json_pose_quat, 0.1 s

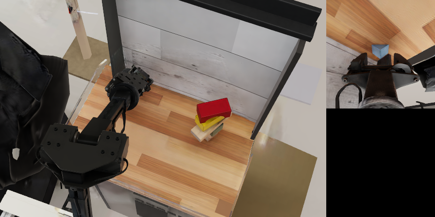R 372 95 44, 33 29 -90, -65 76 1, 56. Camera -7 -129 862, 40 15 -90, 35 -94 0
{"arm": {"position": [0.372, 0.095, 0.044], "rotation": [0.209, -0.336, 0.915, 0.081], "gripper": 0.056}}

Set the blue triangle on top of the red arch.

{"arm": {"position": [0.374, 0.099, 0.040], "rotation": [0.212, -0.334, 0.915, 0.080]}}
